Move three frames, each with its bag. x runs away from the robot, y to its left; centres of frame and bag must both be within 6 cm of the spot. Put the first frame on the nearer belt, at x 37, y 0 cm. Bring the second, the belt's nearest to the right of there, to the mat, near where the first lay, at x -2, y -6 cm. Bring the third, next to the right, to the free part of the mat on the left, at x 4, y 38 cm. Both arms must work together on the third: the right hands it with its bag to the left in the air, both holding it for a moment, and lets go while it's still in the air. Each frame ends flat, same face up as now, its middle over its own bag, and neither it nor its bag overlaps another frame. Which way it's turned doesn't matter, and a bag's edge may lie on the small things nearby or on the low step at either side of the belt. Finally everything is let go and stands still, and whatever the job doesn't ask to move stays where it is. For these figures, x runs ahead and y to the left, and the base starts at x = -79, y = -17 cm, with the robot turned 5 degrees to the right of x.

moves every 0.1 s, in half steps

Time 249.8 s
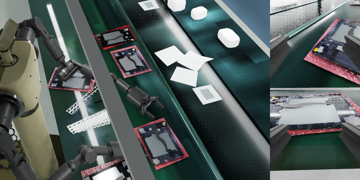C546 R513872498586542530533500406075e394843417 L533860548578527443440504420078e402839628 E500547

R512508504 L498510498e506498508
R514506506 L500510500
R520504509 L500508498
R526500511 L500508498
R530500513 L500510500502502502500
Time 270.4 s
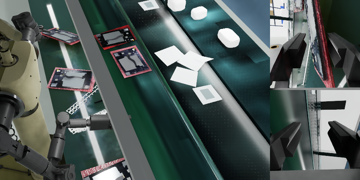C546 R491847526596519521519402504044e405838438 L346858731581545537466588469034e276794633 E543548

L477522489507504516500
L475526486510506510500
L472528486513508507500
L472522486508506503500
L470514484504502501500
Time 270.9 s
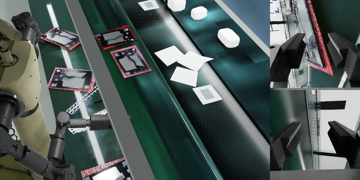C546 R491847526596519521519402504044e405838438 L339864728579549537457587478037e276795631 E543548

L466500483504500499500
L463490483503500494500
L460476483504500487500
L456464481507500484500
L468472487506500486500
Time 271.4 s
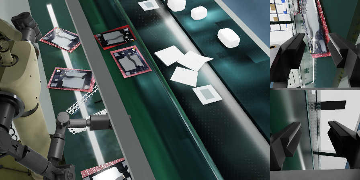C546 R491847526596519521519402504044e405838438 L328858723583539539465592483037e276796627 E543548

L480482491504500490500
L492492494
hold
hold
hold
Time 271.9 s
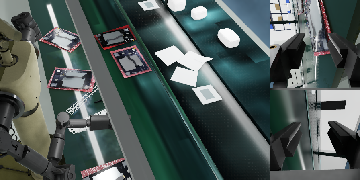C546 R491847526596519521519402504044e405838438 L326856722585536539467593485037e276797627 E543548

hold
hold
hold
hold
hold
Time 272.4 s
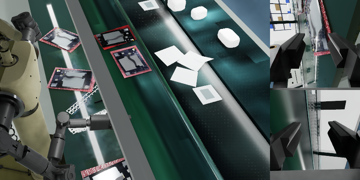C546 R491847526596519521519402504044e405838438 L326856722585536539467593485037e276797627 E543548

hold
hold
hold
hold
hold
